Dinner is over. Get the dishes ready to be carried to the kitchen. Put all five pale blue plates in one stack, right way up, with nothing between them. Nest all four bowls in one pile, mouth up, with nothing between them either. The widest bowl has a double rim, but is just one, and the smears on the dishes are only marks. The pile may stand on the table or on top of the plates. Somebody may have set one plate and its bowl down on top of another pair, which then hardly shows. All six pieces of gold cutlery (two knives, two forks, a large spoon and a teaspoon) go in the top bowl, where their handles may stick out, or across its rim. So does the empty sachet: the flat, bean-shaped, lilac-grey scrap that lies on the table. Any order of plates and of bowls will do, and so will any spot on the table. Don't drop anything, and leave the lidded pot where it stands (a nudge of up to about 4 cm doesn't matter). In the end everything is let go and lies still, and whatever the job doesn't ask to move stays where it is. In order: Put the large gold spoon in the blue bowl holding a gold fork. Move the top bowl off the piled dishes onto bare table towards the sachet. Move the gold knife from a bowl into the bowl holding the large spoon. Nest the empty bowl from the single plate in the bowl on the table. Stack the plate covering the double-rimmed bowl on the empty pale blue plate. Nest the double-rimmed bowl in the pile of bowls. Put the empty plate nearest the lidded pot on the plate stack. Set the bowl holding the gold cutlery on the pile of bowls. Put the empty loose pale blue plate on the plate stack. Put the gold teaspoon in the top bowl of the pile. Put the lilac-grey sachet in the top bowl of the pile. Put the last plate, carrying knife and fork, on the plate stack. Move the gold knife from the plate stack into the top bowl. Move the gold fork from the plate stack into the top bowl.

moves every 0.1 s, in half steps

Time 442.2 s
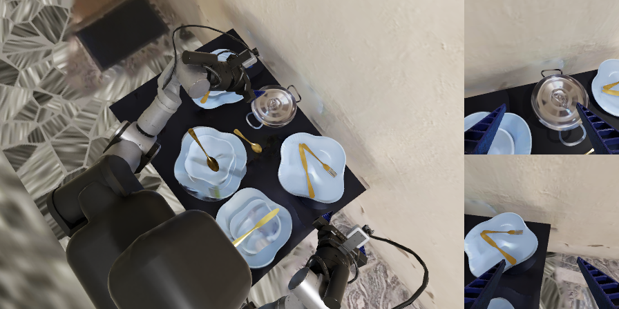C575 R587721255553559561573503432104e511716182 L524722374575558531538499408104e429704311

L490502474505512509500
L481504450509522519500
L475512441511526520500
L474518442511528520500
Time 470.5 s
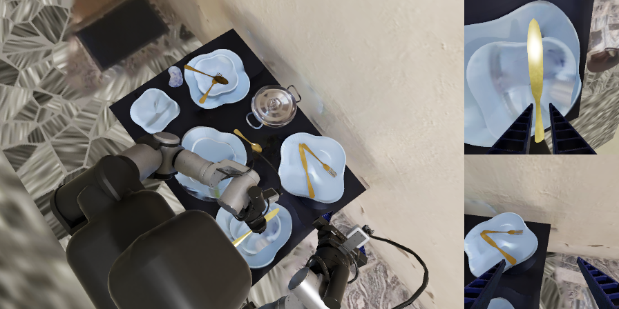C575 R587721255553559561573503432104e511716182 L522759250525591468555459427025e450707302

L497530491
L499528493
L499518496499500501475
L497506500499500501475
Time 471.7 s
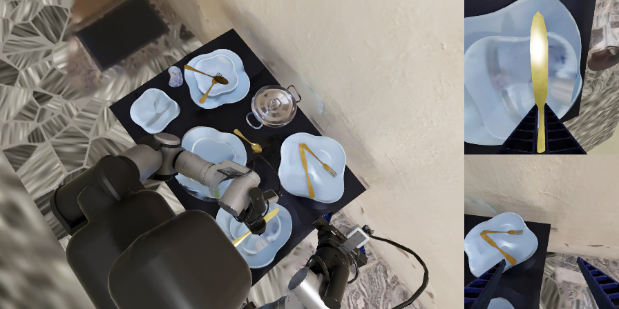C575 R587721255553559561573503432104e511716182 L521757249524591467556460428011e450707302

L504458499e519482521
L504484499e509488516
hold
hold
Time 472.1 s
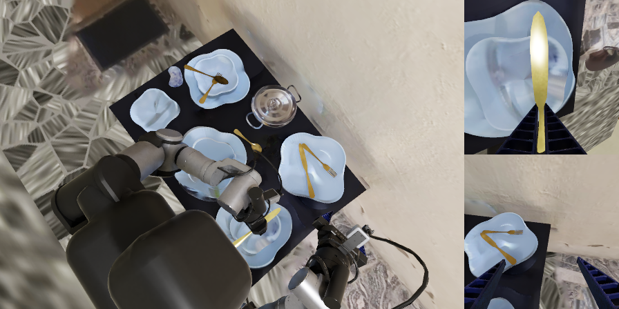C575 R587721255553559561573503432104e511716182 L522754249525591467555459428011e451705304

hold
L495492527501492499491
L491486555501484499491
L489488568500480500491
L490490566499480499491
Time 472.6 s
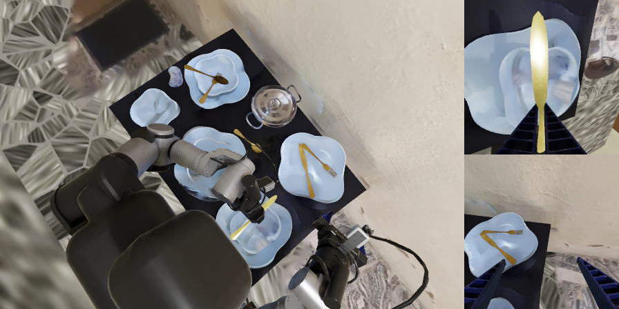C575 R587721255553559561573503432104e511716182 L520752260528591470563459434011e446704309

L489492568500480497491
L490494566500480497491e458484531
L489494565499482499491e459482530
L489496568500482500491
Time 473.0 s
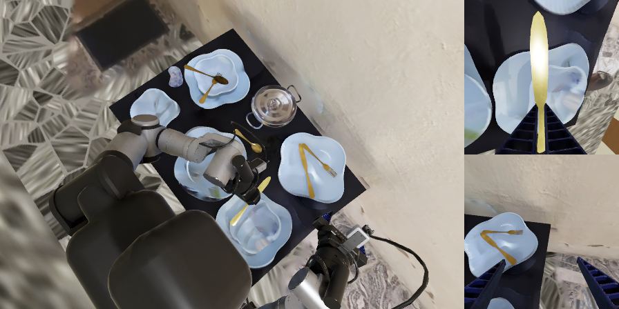C575 R587721255553559561573503432104e511716182 L517751273533591475571458443011e437702314

L489496568499480499491
L489496568500480497491
L489498568501480499491
L489496568499480499491
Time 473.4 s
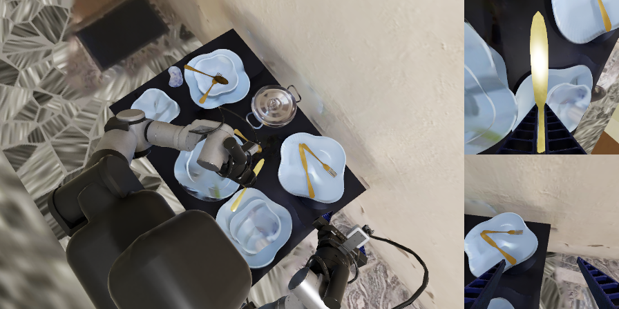C575 R587721255553559561573503432104e511716182 L515750287537591479577458453011e429699317

L489498570499480499491
L487500572500480500491
L488500569500480500491
L489500570500480497491
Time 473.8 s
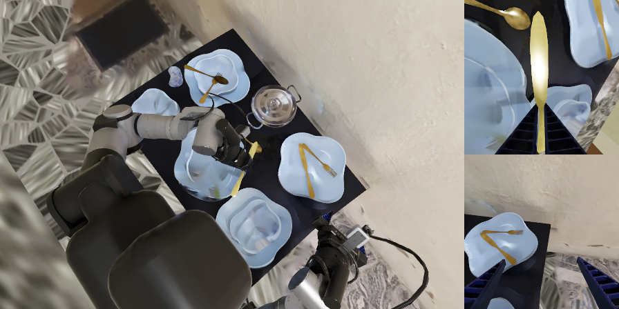C575 R587721255553559561573503432104e511716182 L513750301540590485583457464011e422696319

L489500570500480497491
L486500570500480500491
L488500569500480500491
L489500570501480499491e482500495
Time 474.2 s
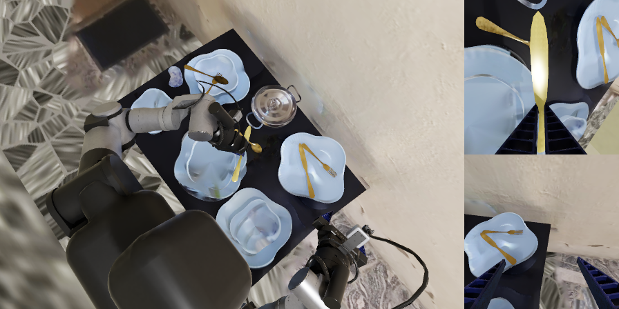C575 R587721255553559561573503432104e511716182 L510749315543590491587456476011e417694320

L487500572499480499491e483500494
L486500570499478499491
L487502572501478499491
L487502572501480499491
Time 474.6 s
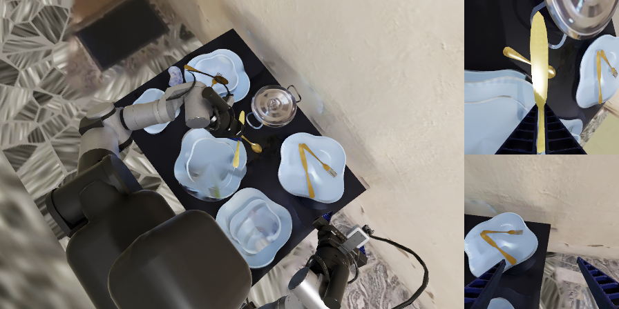C575 R587721255553559561573503432104e511716182 L508749329545589497589455489011e414693319

L487502572500480500491
L486500570499480499491
L487500572499480499491
L486502573501480499491
